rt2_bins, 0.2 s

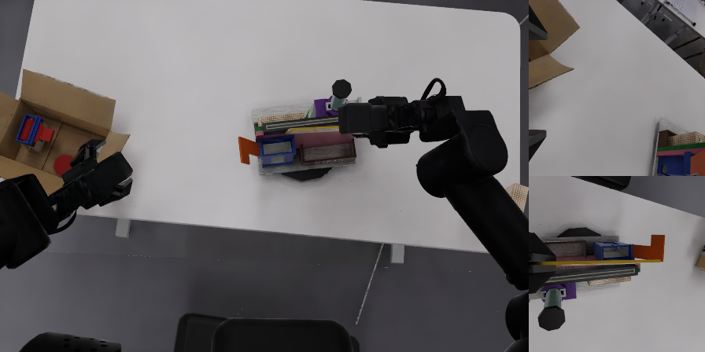R 504 -102 304, 13 46 -88, 95 19 24, 3. L 394 355 205, 62 -19 -76, -67 -63 -38, 84. Camera 130 17 1420, 22 3 -97, 14 -99 0

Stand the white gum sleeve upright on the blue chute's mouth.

0 143 143 135 131 152 136 255 129 151 124 149 141 118 54
